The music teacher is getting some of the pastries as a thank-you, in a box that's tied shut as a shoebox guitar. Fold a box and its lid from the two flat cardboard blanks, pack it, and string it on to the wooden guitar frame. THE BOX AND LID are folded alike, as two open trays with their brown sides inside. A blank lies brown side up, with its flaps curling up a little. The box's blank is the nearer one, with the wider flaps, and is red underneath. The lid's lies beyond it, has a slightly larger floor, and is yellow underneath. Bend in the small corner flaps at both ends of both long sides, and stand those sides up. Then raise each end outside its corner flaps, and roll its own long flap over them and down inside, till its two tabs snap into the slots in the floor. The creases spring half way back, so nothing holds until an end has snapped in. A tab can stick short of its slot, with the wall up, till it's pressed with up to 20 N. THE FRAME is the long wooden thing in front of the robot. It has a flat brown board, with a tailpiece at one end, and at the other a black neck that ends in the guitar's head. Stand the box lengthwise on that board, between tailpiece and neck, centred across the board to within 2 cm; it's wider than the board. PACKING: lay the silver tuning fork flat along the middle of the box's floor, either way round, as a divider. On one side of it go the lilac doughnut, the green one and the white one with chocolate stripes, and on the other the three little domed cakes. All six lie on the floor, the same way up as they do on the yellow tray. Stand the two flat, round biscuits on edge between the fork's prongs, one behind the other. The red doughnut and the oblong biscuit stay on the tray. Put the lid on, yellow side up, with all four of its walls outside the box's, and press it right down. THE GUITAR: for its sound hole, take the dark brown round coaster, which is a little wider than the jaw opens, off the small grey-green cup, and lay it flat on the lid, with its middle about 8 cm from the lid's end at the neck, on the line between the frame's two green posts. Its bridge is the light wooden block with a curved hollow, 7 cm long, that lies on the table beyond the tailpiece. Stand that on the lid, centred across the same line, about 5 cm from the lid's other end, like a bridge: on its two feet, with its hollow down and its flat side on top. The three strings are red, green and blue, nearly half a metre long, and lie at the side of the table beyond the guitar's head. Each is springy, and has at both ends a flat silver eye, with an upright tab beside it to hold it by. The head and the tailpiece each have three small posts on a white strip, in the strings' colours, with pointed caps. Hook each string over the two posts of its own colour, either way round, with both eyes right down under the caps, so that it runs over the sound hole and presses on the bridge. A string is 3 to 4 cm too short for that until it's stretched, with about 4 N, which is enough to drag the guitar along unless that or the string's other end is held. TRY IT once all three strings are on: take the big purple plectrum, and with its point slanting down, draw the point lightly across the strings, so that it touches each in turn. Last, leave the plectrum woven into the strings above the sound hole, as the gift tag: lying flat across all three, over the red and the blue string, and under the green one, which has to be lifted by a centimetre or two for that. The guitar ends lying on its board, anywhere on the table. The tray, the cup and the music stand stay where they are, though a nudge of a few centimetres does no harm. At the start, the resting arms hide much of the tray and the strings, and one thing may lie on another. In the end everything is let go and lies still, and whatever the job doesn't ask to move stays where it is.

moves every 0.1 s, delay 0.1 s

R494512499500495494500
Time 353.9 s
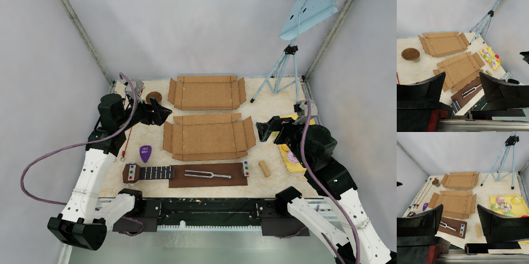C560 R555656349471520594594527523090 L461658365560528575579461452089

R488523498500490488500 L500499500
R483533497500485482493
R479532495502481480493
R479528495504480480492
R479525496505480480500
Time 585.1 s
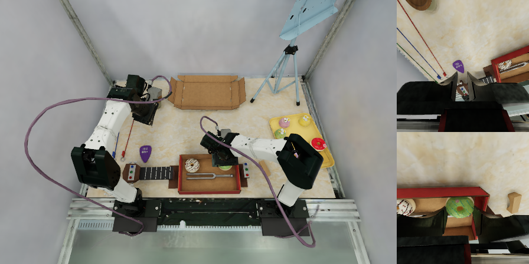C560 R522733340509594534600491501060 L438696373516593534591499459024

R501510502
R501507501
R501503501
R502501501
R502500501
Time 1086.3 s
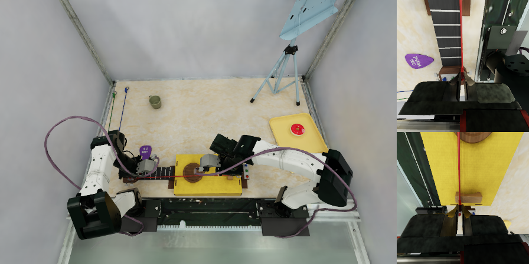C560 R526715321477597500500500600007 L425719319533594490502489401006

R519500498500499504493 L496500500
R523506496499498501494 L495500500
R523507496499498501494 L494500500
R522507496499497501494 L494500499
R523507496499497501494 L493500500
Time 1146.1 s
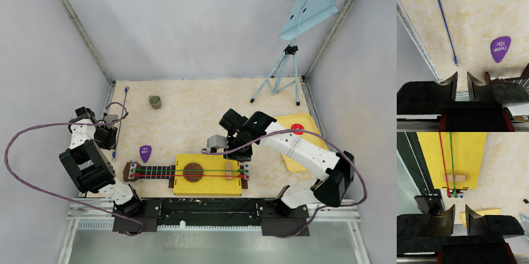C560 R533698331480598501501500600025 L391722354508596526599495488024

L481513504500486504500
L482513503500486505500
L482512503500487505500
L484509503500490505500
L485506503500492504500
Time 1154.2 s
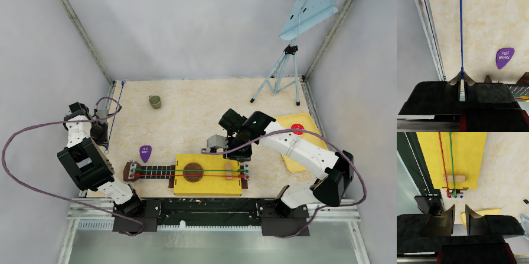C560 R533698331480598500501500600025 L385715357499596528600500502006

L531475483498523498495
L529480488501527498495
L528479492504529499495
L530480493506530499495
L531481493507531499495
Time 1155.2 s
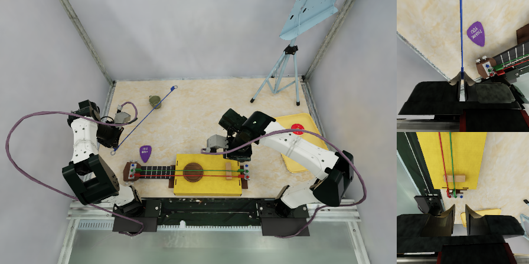C560 R533698331480598500501500600025 L403706349519596522583497444006

L534493484503531497495
L534493483503531497495
L534494483503531497495
L532496480502530496495
L531498479502530496495
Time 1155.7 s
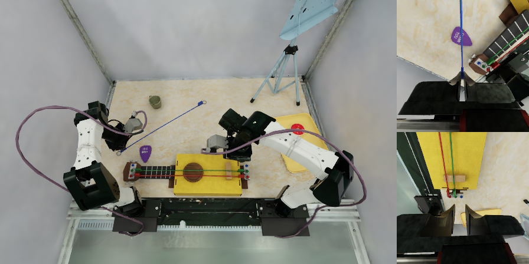C560 R533698331480598500501500600025 L412705346527595516557497418006

L528501476502530496495
L527503474502531496495
L525504472502531496495
L523505472502531496495
L519503477501523496495
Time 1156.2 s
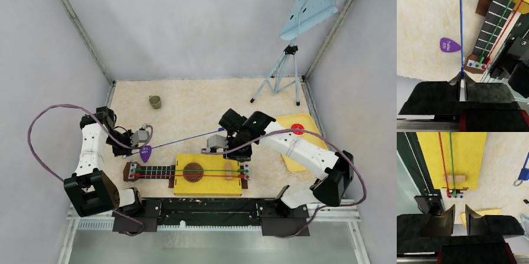C560 R533698331480598500501500600025 L419706340533594507525498403006

L517505479501519497495
L516506482501516497495
L515508482501515498495
L513507486501511498495
L510507490501507499495
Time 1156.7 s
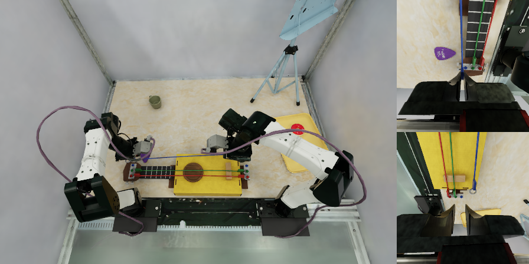C560 R533698331480598500501500600025 L423709335535594500504499400006

L508508493500504500495
L507508494
L506508495501501501495
L504507495
L504504495
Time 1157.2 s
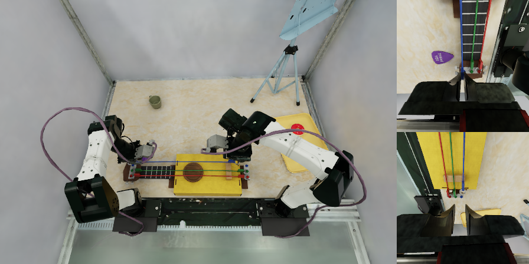C560 R533698331480598500501500600025 L424713334535594498499498400006

L503501496
L503500495
L503499494
L503499493
L503499493
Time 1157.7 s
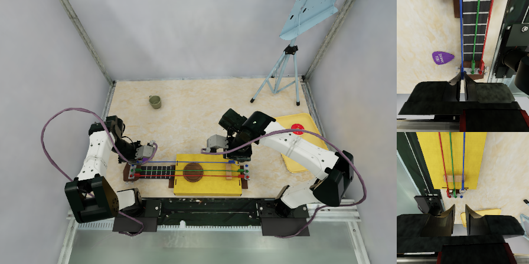C560 R533698331480598500501500600025 L424713334535594499498499400006

L503499493
L503499493
L503500493
L503499493
L502500494
L502500494
L502501494
L502501494
L502501491
L503501489498499501495
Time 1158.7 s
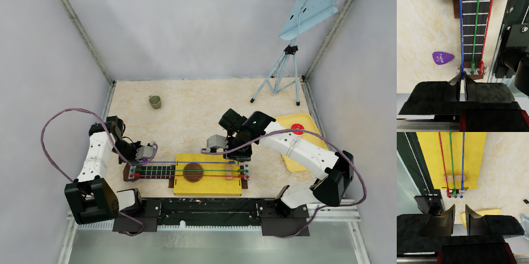C560 R533698331480598500501500600025 L425713334535594499498500400006

L503500489
L502500492
L501500495
L500500498499499501495
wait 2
L500500498
L500500497
L500500497
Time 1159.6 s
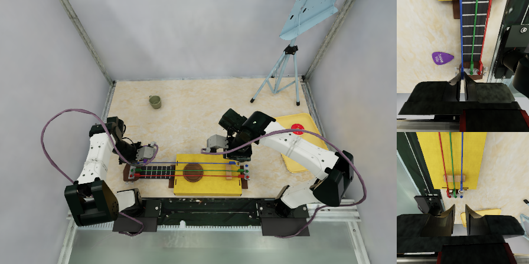C560 R533698331480598500501500600025 L425713333535594500498500400006

L500500498
L500500498
L500500498
L500500498
L500500498
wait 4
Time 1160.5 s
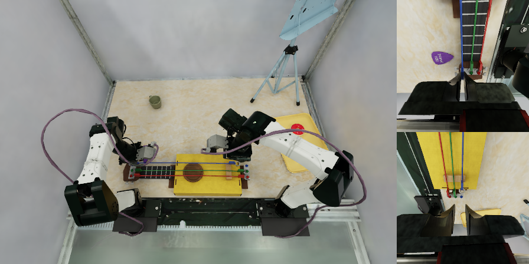C560 R533698331480598500501500600025 L425713333534594499499500400006

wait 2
R497505500 L501501498
R494509500 L502502497
R491513500 L502506497
R489517499 L501510497
R490520497 L500511499
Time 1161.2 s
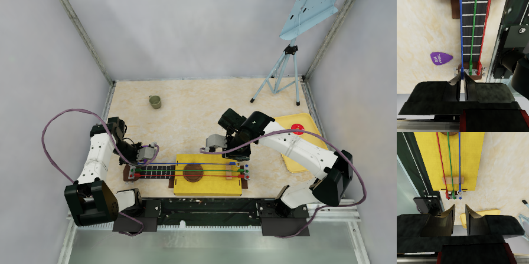C560 R531699332479598502501499600025 L425714332534594498499498400006

R491519496 L500510502
R493517496 L500509503502500501495
R495513496 L500506503
R496512496 L500507502
R496513496 L499507501
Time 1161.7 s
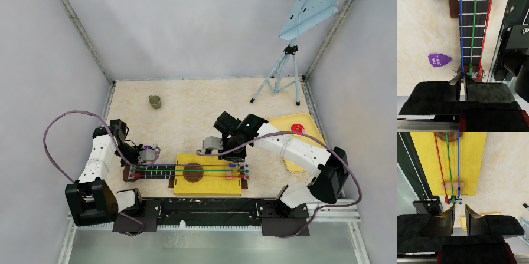C560 R528703332478598501501499600025 L426717332534594498499499400006

R495515495 L499508500
R496515495 L499508500
R497513495 L499506501
R499509495 L499504501
R500508495 L499503500
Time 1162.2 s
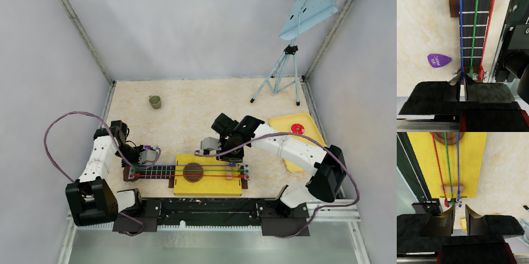C560 R526705333478598502502499600025 L426719332533594499499499400006

R501508494 L499503499
R501508494 L499503499
R502508494498499498500 L499503499
R502508494498499498500 L499503499
R502508494498499498500 L500503499
R502508494498499498500 L500503499
R502508494498499498500 L500503499
R502507495 L499503499
R500504496 L500503499
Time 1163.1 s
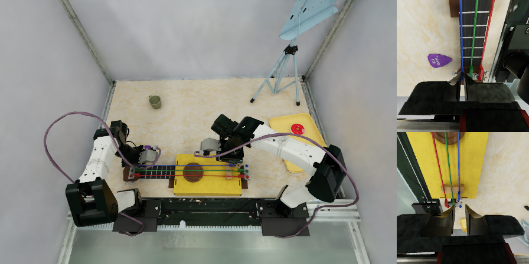C560 R526706332479598501501499600025 L426719332533594499499499400006

R500501498 L500503499
L500503499
L499503499
L500503499
R499508499 L500502499
R497514499 L500501500
R497516499
